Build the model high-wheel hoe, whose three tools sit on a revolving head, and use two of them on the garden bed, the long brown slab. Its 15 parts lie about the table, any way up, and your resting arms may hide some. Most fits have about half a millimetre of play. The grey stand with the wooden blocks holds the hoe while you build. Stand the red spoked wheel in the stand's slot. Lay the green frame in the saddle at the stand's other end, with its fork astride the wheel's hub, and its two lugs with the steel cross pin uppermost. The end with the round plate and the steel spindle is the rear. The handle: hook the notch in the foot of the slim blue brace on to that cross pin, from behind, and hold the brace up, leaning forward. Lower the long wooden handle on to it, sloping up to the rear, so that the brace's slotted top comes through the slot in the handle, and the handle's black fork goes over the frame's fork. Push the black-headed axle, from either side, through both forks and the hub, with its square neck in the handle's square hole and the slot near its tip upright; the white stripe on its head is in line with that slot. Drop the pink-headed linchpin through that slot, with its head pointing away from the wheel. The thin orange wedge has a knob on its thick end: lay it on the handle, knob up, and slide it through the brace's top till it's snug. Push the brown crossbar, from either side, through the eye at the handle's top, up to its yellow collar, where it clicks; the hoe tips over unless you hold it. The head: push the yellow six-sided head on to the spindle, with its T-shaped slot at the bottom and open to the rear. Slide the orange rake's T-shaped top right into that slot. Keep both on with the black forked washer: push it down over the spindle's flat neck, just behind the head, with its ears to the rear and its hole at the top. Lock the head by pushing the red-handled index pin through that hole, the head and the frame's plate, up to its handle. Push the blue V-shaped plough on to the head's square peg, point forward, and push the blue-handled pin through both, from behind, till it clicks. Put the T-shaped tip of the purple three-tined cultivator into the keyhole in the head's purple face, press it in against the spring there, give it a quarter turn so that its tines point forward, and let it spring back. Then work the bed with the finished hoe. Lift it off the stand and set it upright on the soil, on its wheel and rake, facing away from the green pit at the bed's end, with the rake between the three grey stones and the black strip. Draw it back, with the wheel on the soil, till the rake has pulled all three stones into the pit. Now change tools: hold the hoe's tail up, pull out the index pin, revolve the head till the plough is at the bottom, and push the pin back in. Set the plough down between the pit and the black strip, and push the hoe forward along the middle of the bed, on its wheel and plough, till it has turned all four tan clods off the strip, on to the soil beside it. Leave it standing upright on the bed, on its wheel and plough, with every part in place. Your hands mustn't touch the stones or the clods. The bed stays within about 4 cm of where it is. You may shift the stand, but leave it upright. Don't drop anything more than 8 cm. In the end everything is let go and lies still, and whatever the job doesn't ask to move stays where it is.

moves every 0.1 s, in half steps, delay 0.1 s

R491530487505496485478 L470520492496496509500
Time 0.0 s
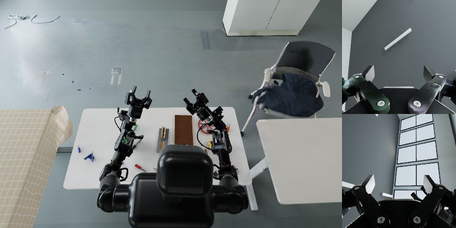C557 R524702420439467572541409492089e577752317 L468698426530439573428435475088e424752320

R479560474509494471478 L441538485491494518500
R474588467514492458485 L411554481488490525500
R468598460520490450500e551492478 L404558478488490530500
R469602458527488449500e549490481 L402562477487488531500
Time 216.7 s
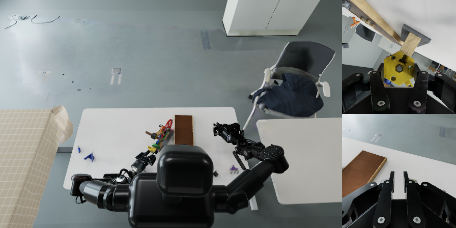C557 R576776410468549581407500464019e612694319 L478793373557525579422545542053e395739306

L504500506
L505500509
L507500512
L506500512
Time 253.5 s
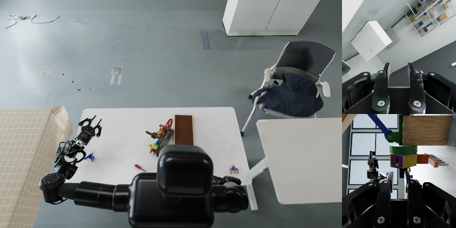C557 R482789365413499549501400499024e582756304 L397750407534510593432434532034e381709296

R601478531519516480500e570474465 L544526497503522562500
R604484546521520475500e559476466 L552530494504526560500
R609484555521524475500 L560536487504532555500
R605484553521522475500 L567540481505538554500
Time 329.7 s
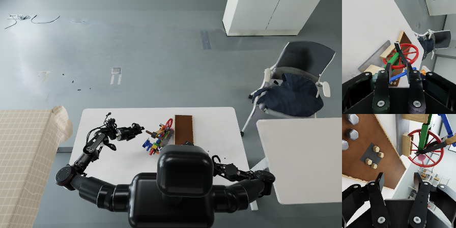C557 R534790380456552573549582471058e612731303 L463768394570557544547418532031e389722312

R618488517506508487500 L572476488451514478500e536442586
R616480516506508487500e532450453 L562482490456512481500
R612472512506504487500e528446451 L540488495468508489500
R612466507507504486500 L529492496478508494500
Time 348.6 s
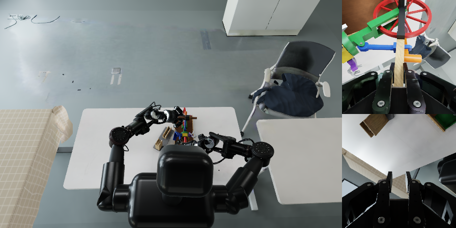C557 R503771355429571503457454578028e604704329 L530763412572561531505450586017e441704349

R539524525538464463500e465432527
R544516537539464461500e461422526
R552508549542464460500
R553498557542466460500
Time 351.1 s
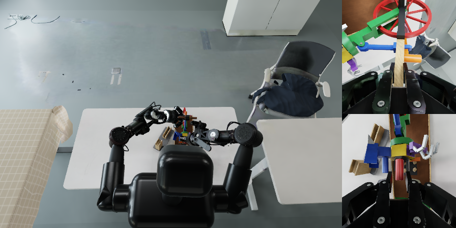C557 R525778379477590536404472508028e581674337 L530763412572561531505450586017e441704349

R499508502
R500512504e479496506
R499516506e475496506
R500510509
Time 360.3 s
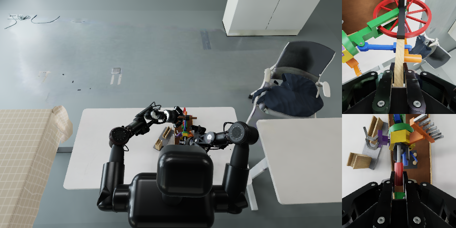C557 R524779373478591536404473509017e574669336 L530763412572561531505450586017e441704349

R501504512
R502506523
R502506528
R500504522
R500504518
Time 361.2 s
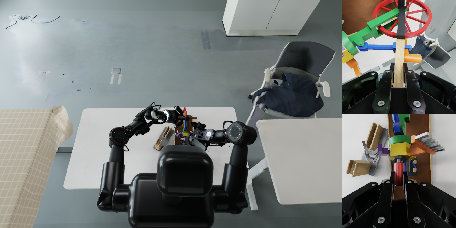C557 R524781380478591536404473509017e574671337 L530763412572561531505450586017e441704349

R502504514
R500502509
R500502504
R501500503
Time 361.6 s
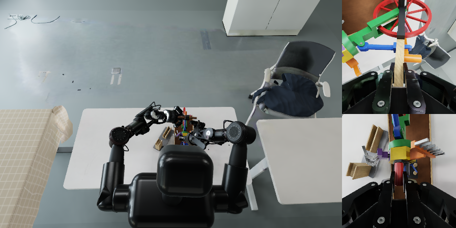C557 R524781382478591536404473509017e573671338 L530763413572561532505449586017e441704349

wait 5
R502500501500500500514
R502500501500500500509
R502500501500500500506
hold
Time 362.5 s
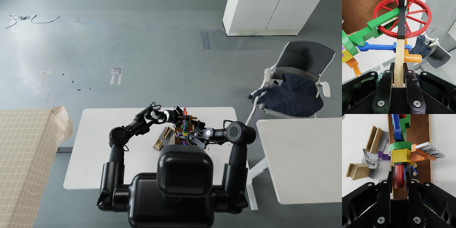C557 R525781382478591536404473509025e573671338 L530763412573561531505450586017e441704349

hold
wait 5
R504478491
R511454483
R527434495503508508500
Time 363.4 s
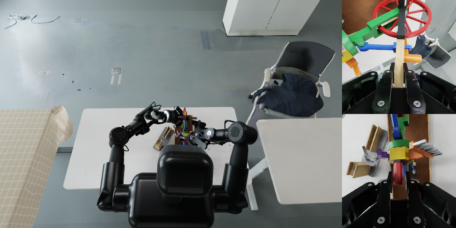C557 R526778380478591535404473509025e576670336 L530763412573561531505450586017e441704349

R541428507506516516500
R565442531511530528500
R578458549513538537500
R592478553512544539500
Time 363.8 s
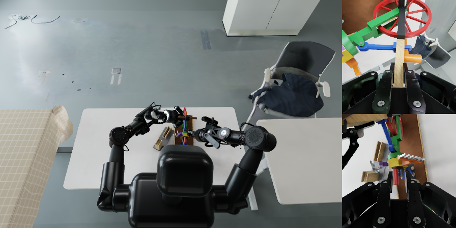C557 R536765385470584544412457522025e589665327 L530763412572561531505450586017e441704349

R592490553512546539500
R594506554512546539500
R594518554514544540500
R595534552512544539500
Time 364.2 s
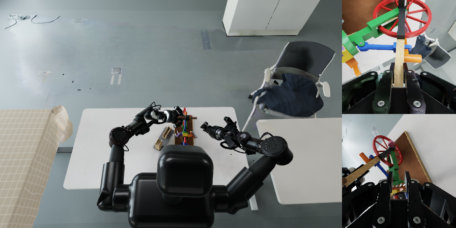C557 R554762397463568563440431540025e605674319 L530763412572561531505450586017e441704349

R591544551510542538500
R577548539508534530500
R567548532506530525500
R543538525504520520500
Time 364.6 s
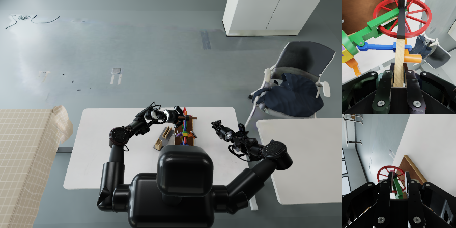C557 R572769408468554578472416546025e611686319 L530763412572561531505450586017e441704349

R530532517503514512500
R514516509504508506500
R502508501
hold
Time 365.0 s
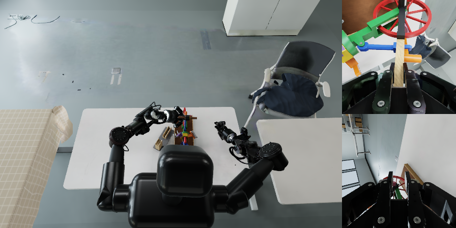C557 R577774411470549582483413546025e611692321 L530763412572561531505450586017e441704349

hold
R498498504
R498498504
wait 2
L500500487
L500500473
L498500459
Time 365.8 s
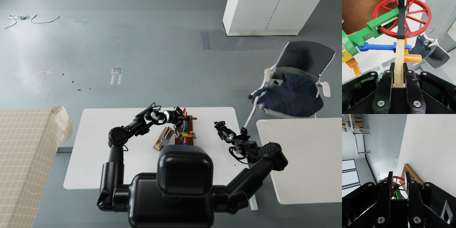C557 R577774411470549582483413546025e611692321 L530763411572561532505449586017e440704349

L498502453501500498490
L498502444
L497502437
L498502435500500500490
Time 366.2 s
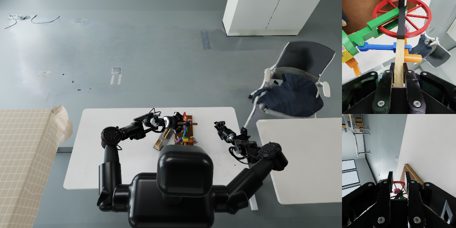C557 R577774411470549582483413546025e611692321 L530763401572560533504448586017e432702348

L497502441
L497502461
L497504470503500499490
L500506469507500499490
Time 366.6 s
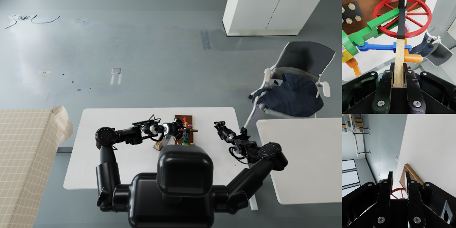C557 R577774411470549582483413546025e611692321 L529763391572560534504447585017e427701347

L500508469507502499490
L500504482
L498504486502500501490
L499504484503500499490
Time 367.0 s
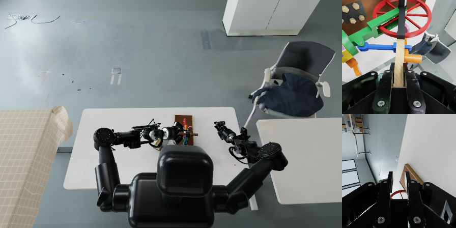C557 R577774411470549582483413546025e611692321 L529764387573558537504444583017e425702346

L500504482503502499490e490514497
L499504484504500500490
L499506484504500500490
L500508487507500499490
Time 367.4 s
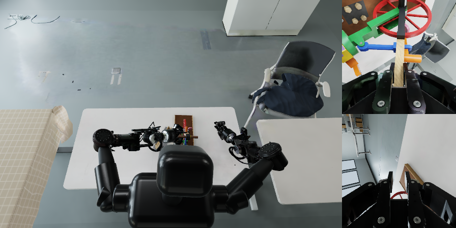C557 R577774411470549582483413546025e611692321 L529765384573557539504441580017e424704346

L498508490507500499490
L499504493
L499502497
hold
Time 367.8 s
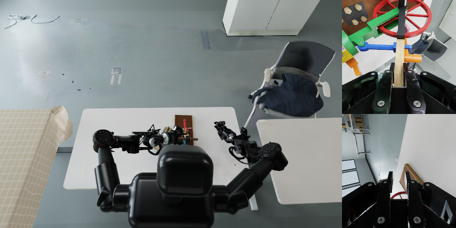C557 R577774411470549582483413546025e611692321 L529766383573555541503438578017e423705346

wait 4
L500506496503500499490
L499510493505500498490
L500508496
L501504503
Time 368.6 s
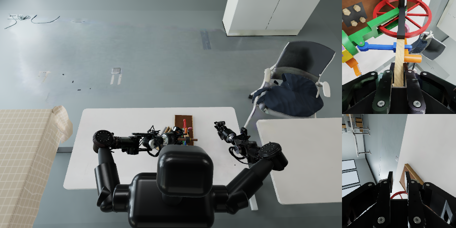C557 R577774411470549582483413546025e611692321 L529766383573553543502435576017e423706346

L502504514
L503504521
L503504526
L502504528
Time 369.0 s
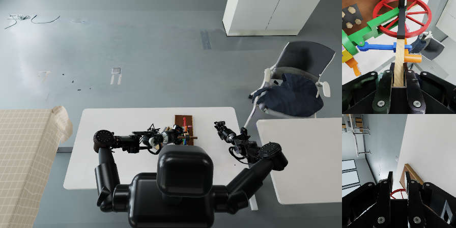C557 R577774411470549582483413546025e611692321 L529766387573553543502435576017e424706346

L502504528
L502504528
L502504528
L504504529
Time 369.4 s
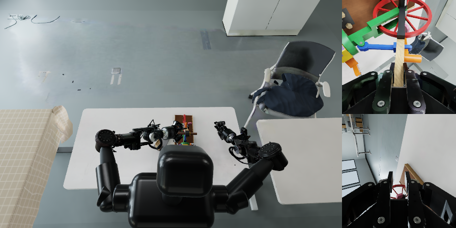C557 R577774411470549582483413546025e611692321 L529766394574553543502435576017e426706347

L504504529
L502504528
L502504528
L504504529
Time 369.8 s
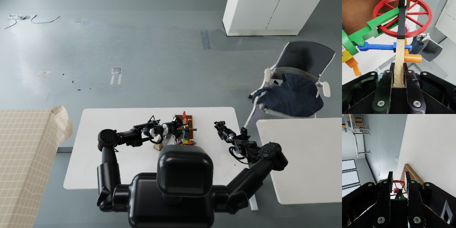C557 R577774411470549582483413546025e611692321 L529766400574553543502435576017e429707347

L504504529
L504504529
L504504529
L504504529e519516502
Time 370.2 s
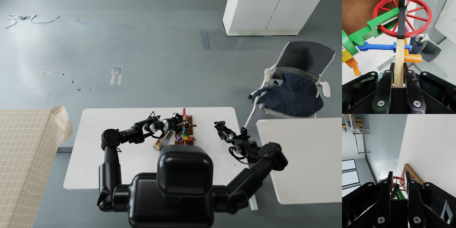C557 R577774411470549582483413546025e611692321 L530766407574553543502435576017e432708348

L502504514e511514501
L503504512
L504504515
L503504517
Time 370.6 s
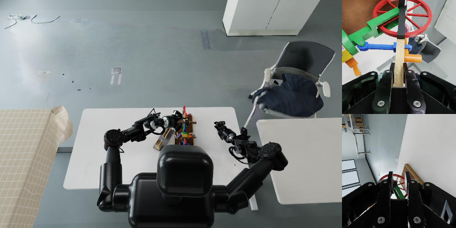C557 R577774411470549582483413546025e611692321 L530766412573553543502435576017e435709348

L503504508
L502504505
L503504508
L504504511
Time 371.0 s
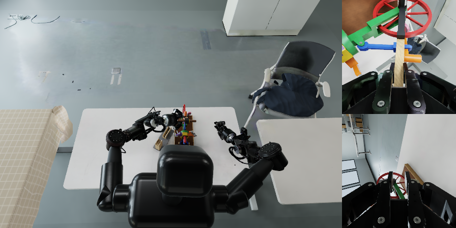C557 R577774411470549582483413546025e611692321 L530766415574553543502435576017e437710348

L502504510
L503504508
L504504502
L504504497
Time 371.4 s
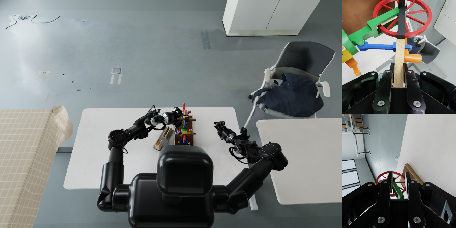C557 R577774411470549582483413546025e611692321 L530766417573553543502435576017e439710348

L502504496
L502504496
L502504496
L502504496
L502504496
L502504496
L502504496
L502502496
L502502496
L502504496
L502504496
L501502498
R476506486495504506476 L501502498
R450514471490510515476 L502504496
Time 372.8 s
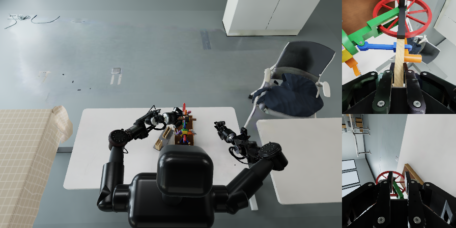C557 R576774411471549582484413547019e610692321 L530766417573553543502435576017e439710348

R422520455485512522488 L502504496
R412524448480514524500 L502502496
R408524447477512524500 L501502498
R408522447475510524500 L501504498
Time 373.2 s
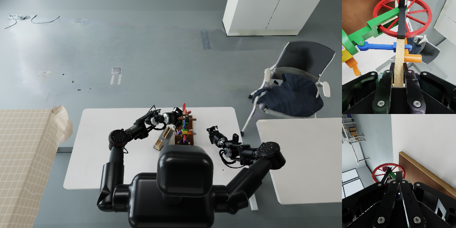C557 R562778402472555579503418558000e609694323 L530766417573553543502435576017e440710348

R408524447471510524500 L502504496
R407522448467508522500e488524516 L502502496
R408524447465504521500e485522517 L500502496
R410522448465502521500 L499504497
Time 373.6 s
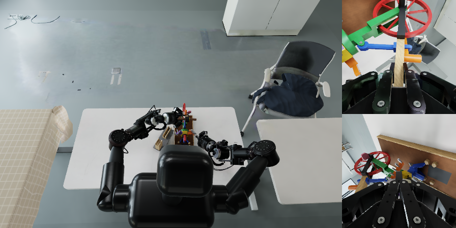C557 R543784392467566567520435573000e606697327 L530766417573553543502435576017e440710348

R425518457471500515500 L501504498
R441514467476500513500
R456510476480500508500
R467508482486498506500 L499502497
